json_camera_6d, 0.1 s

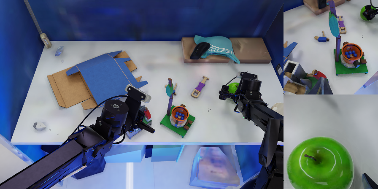R 417 -8 980, 21 -24 95, 96 22 -16, 87. L 4 46 736, 53 -32 79, 81 48 -34, 0. Camera 854, 0 -57 -82
{"right": {"position": [0.417, -0.008, 0.980], "rotation": [0.172, -0.945, -0.277, 0.962, 0.221, -0.159], "gripper": 0.087}, "left": {"position": [0.004, 0.046, 0.736], "rotation": [0.271, -0.817, -0.508, 0.807, 0.481, -0.343], "gripper": 0.000}}

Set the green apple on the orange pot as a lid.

{"right": {"position": [0.416, -0.014, 0.999], "rotation": [0.171, -0.945, -0.278, 0.969, 0.213, -0.128], "gripper": 0.088}, "left": {"position": [0.004, 0.046, 0.736], "rotation": [0.271, -0.817, -0.509, 0.806, 0.481, -0.345], "gripper": 0.000}}
